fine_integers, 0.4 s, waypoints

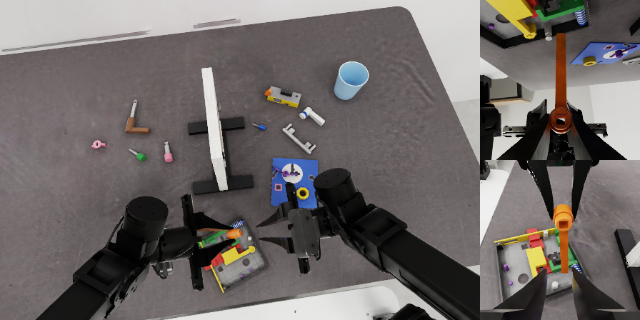R 227 -60 104, 5 85 -53, 100 -1 7, 21. L 229 13 126, 8 -84 -53, 99 3 10, 20. Camera 149 -6 747, 35 -4 -94, -14 -99 -1
22678,-5983,10416,-16055,-16498,-9666,2113,22877,1273,12590,16006,15621,-7746,1980

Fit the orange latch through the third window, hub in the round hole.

23046,-3360,10036,-15214,-16899,-10202,2181,22825,1426,10948,15859,15236,-7612,0
